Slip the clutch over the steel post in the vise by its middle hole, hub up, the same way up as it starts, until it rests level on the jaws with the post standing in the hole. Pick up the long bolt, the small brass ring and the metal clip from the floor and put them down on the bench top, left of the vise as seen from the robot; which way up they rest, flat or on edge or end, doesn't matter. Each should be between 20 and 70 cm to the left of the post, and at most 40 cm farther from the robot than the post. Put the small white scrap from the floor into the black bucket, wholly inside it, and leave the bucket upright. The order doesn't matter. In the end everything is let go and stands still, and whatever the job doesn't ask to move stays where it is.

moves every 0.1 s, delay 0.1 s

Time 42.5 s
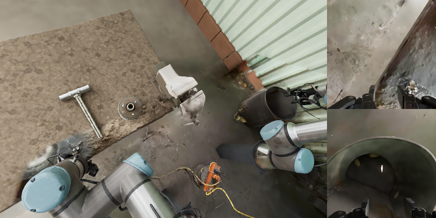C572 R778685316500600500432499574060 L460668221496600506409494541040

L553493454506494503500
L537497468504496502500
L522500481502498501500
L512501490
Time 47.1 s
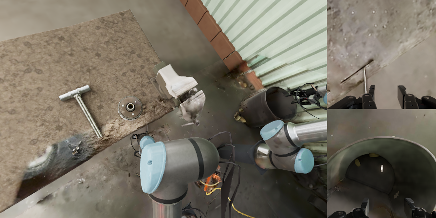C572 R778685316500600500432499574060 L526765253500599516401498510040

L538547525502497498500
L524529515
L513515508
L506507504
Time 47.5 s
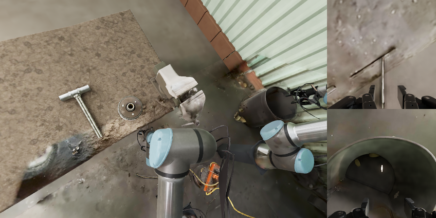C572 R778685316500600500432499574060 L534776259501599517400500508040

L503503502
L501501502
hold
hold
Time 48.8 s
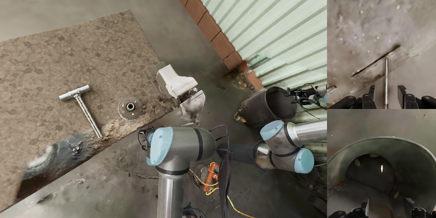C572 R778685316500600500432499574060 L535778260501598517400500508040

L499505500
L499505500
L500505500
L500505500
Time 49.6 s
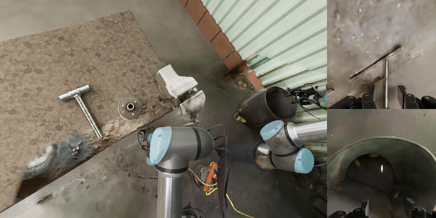C572 R778685316500600500432499574060 L535780260501598517400500508040

L499505500
L499505500
L500504500
L500502500
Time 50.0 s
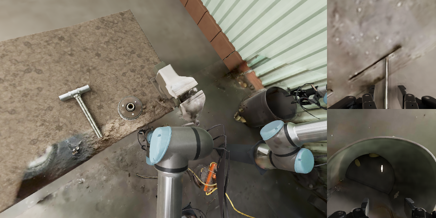C572 R778685316500600500432499574060 L535781260501598517400500508040

hold
hold
hold
L500500499500500500460
L500500499500500500460
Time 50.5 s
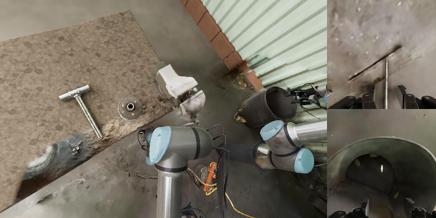C572 R778685316500600500432499574060 L535781260501598517400500508040

L500500499500500500460
hold
L500500499500500500470
L500500499500500500485
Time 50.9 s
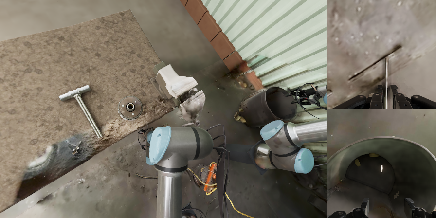C572 R778685316500600500432499574060 L535781260501598517400500508005

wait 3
L495493498
L482474492500498500496
L465447480499495501496
L447417464499492501496
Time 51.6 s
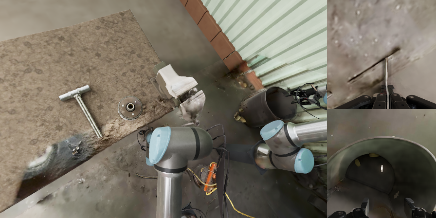C572 R778685316500600500432499574060 L533779258501599517400500507005

L434393442498490501496
L445410449499492501496
L443402432499491501496
L447402418499491501496
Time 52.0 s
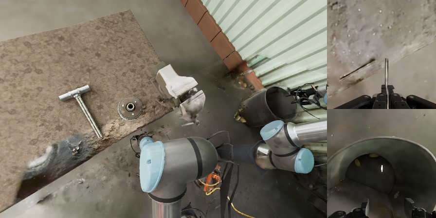C572 R778685316500600500432499574060 L519756247499599516400499500005

L460423431499493501496
L464423423499492501496
L472433425499493501496
L479445435499494500496
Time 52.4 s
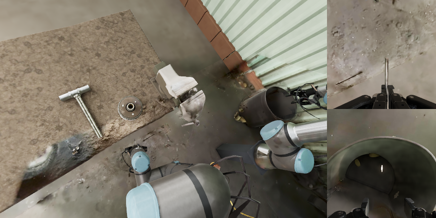C572 R778685316500600500432499574060 L509736229497599515400498493005

L486461452499496500496
L492476470
L496487484
L498494493
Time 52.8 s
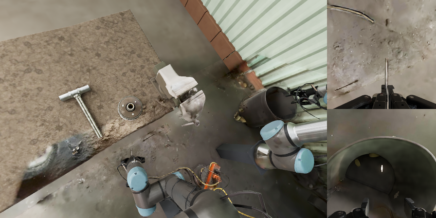C572 R778685316500600500432499574060 L505728218496599514401498490005

L499497497
hold
hold
hold
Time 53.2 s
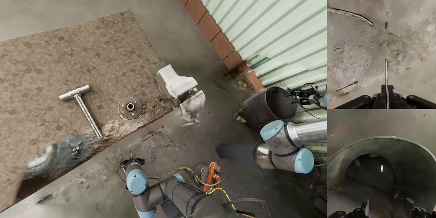C572 R778685316500600500432499574060 L505727216497599514401498489005

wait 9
L498497501
L493488503500498500496
L485474505501496501496
L476457507501494501496
L468440506502492501496
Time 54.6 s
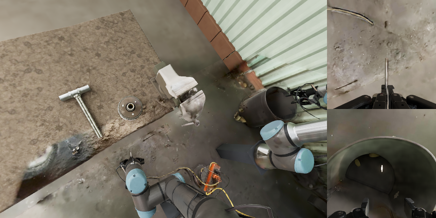C572 R778685316500600500432499574060 L504724217496599514401498488005

L461424503502491501496
L458410497502490501496
L458401489502489501496
L462396481502489501496
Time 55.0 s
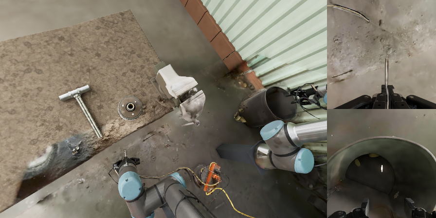C572 R778685316500600500432499574060 L495708219495599515402498481005

L468398473502490501496
L474405469501491501496
L481419469501492501496
L488439474501494501496
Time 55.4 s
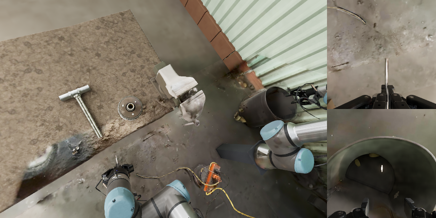C572 R778685316500600500432499574060 L486682213492598516404497472005

L493459482501496500496
L496476489
L498487494
L499493497
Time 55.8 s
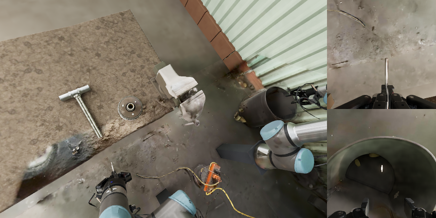C572 R778685316500600500432499574060 L485672209491598516405497469005

L499497498
L500498499
hold
hold
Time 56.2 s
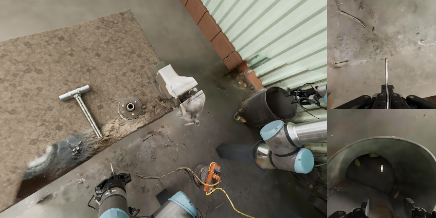C572 R778685316500600500432499574060 L485672208492598517405497469005

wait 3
L496500504
L487498515500498500496
L473495531500496500496
L456494549499494499496
L439494566499492499496
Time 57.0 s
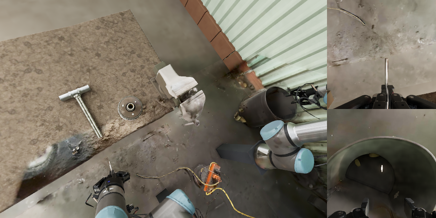C572 R778685316500600500432499574060 L481670213491598517406497467005

L424496579499490499496
L414501587500489499496
L407508590500488499496
L427509569500490499496
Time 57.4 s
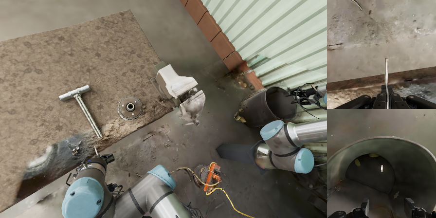C572 R778685316500600500432499574060 L463669232491598516409498460005

L428514566500490499496
L431518560500491499496
L432521557500491499496
L438522550500492499496
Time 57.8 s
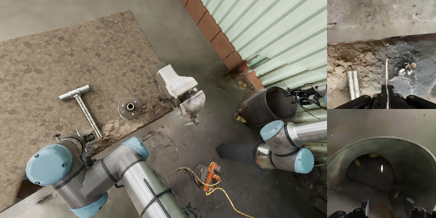C572 R778685316500600500432499574060 L448672246491598516412499453005

L451519538500494499496
L467515525499496499496
L481510514
L490506507
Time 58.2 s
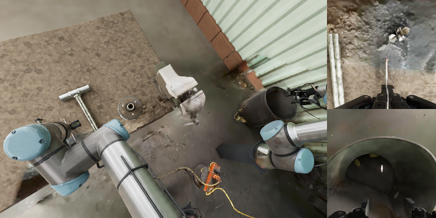C572 R778685316500600500432499574060 L435676257491598515414500448005

L496504503
L498503501
L499503500
L499502500
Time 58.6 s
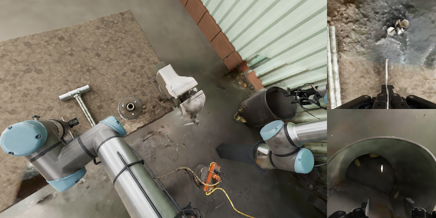C572 R778685316500600500432499574060 L433677258491599515415500448005

hold
hold
hold
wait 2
L500501500501500500536
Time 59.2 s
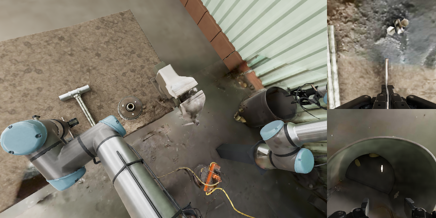C572 R778685316500600500432499574060 L433677258491599514415500448005

L501502500501500500536
L501502500501500500536
L501498500500500500536
L501493500500500500528
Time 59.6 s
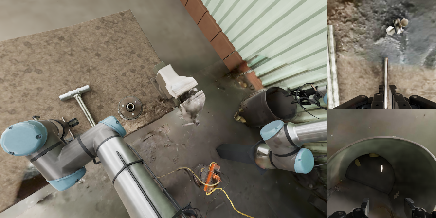C572 R778685316500600500432499574060 L433677258491598515415500448028

L501492500500500500513
L501493500
L500493501
L500495501
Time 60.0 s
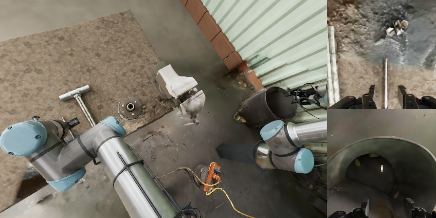C572 R778685316500600500432499574060 L433676258491599514415500448041

L500496501
L500497501
L500498501
hold
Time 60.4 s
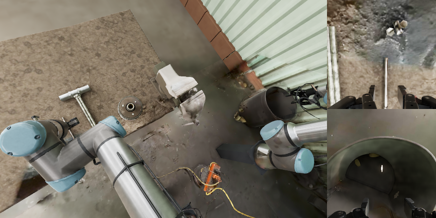C572 R778685316500600500432499574060 L433676258491599514415500448041

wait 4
L505499498
L518495492
L537490483499500499500
L559485470499500498500
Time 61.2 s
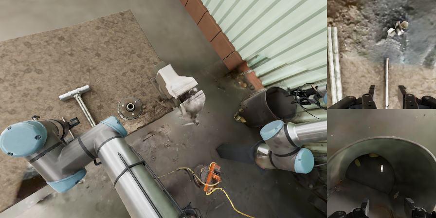C572 R778685316500600500432499574060 L435675257491599515415500448041

L580482456498500497500
L597482441498500497500
L609485428497500497500
L587491440498500498500
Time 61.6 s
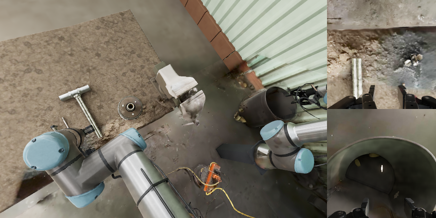C572 R778685316500600500432499574060 L452671248493599513415501448041

L589496432498500498500
L588502426497500498500
L589507419497500498500
L585511418497500498500
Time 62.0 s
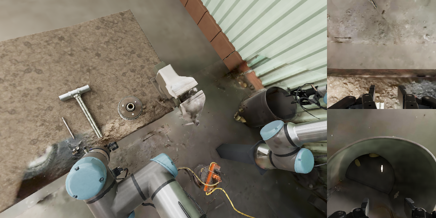C572 R778685316500600500432499574060 L477669230495599511415501448041

L573514425498500498500
L555513441
L536510460
L521507476
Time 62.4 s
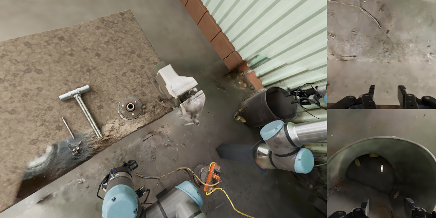C572 R778685316500600500432499574060 L492671215496599510415502448041

L511504487
L506503494
L503502497
hold
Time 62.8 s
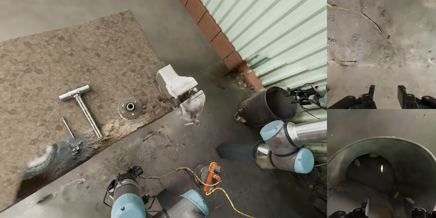C572 R778685316500600500432499574060 L496672210496599509415502448041

hold
L498499502
L498499503
L498499502
L498499502
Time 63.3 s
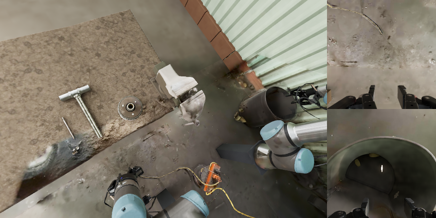C572 R778685316500600500432499574060 L497673210496599510415502448041

hold
hold
hold
hold
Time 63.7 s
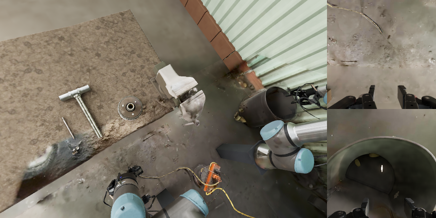C572 R778685316500600500432499574060 L496672210497599509415502448041

hold
L502503502
L505509511
L511519525499500499500
L520532542
L530547558498500498500
L543561571
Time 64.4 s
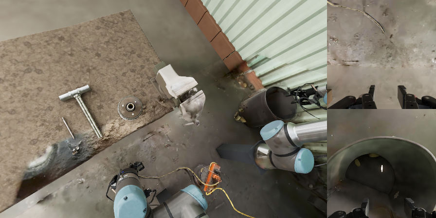C572 R778685316500600500432499574060 L499678217498600509415502448041

L557577579498500498500
L548563562
L560574562
L573585559498500499500
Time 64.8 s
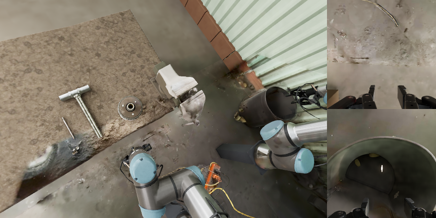C572 R778685316500600500432499574060 L511694234499600507415503447041

L561570546
L575583544
L587595536498500499500
L571578526
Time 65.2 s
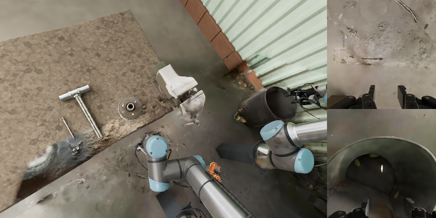C572 R778685316500600500432499574060 L528713246500600506415503447041

L583590519498500499500
L589597507497500499500
L572578502
L578587492
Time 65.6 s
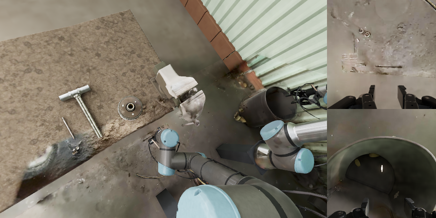C572 R778685316500600500432499574060 L545732250501600504415503447041

L579590480498500500500
L580595470
L563575472
L556572466498500501500
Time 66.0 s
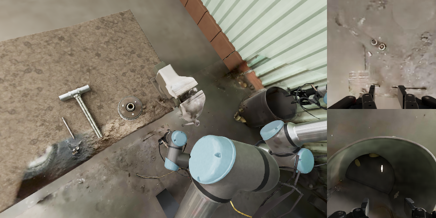C572 R778685316500600500432499574060 L564753247501600502415502447041

L548566463
L542562461
L535554463
L525541470
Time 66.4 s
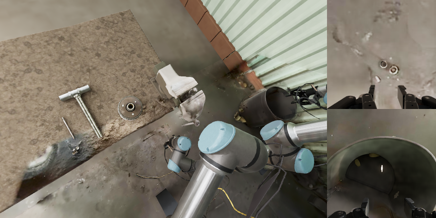C572 R778685316500600500432499574060 L577771237500600500415501447041

L516526480
L508515488
L504508494
L502504497
